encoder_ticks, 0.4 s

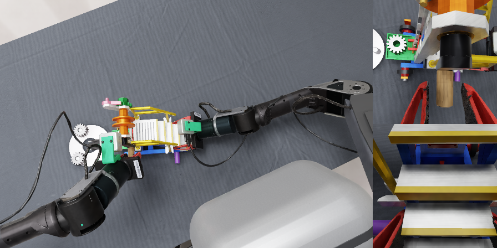R joints 3 146 -66 -67 -28 32, 385 19 50, 32 81 -50, 93 -37 0, 72. L joints -39 125 -32 30 69 -81, 352 155 224, 38 -39 -84, -36 -90 26, 29. Camera 217 68 923, 21 -10 -97, -44 -90 0
2077,3712,1297,1287,1729,2411,72,1607,3472,1687,2394,2829,1122,29

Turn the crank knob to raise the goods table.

2077,3712,1297,1287,1729,2411,31,1616,3477,1679,2402,2833,1120,28
